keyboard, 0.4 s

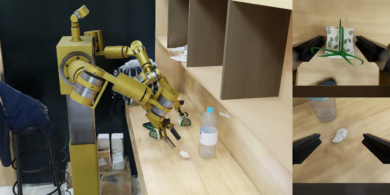R 160 797 1478, 62 75 -24, -35 -1 -94, 90. L 249 850 1883, 47 88 8, 20 -1 -98, 74. Camera 868, 0 34 94, 100 0 0

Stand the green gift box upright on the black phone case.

L> s1 x10
